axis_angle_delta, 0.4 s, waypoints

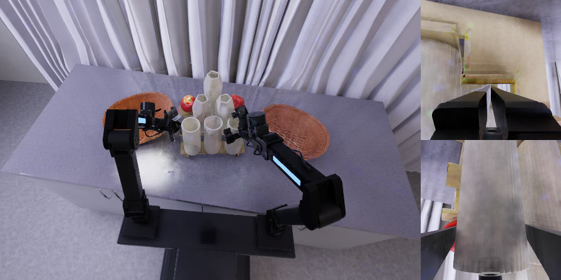R 355 -88 223, 68 37 -64, -48 87 0, 83. L 412 145 121, 33 -81 -48, 93 37 1, 0. Camera -190 -5 990, 53 2 -85, 7 -100 2

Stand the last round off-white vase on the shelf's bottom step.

right position: -0.4 -0.2 1.3; rotation: 0.45 -0.71 -0.54 0.5; gripper: 8.4
left position: -1.5 0.4 -2.4; rotation: 0.34 0.92 0.19 6.6; gripper: 0.0
